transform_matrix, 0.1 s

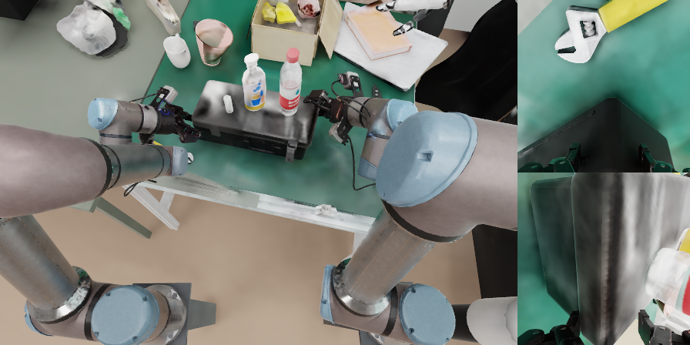R 581 -135 135, 58 53 -62, 19 65 74, 63. L 546 225 88, 35 -60 -72, 86 51 -1, 63. Camera 8 17 911, 41 2 -91, 0 -100 -2
right matrix: -0.791 0.189 0.581 0.581 0.545 0.649 0.531 -0.135 -0.277 0.737 -0.617 0.135; gripper: 0.063
left matrix: -0.374 0.857 0.353 0.546 0.612 0.514 -0.600 0.225 -0.696 -0.008 -0.718 0.088; gripper: 0.063

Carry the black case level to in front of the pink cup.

right matrix: -0.794 0.182 0.580 0.592 0.541 0.646 0.538 -0.110 -0.276 0.741 -0.612 0.137
left matrix: -0.361 0.863 0.354 0.558 0.608 0.505 -0.612 0.240 -0.707 -0.005 -0.707 0.093; gripper: 0.032
